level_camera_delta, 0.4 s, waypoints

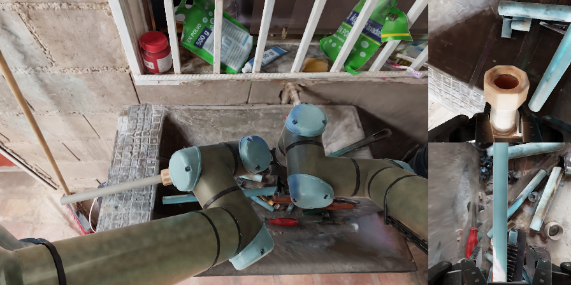R 196 720 309, 1 100 0, -9 0 100, 60. L -92 690 321, -58 79 21, 23 41 -88, 32. Camera 892, 1 85 53, 100 -2 0

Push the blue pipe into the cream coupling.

R501505499500500500499 L500499495505510501468
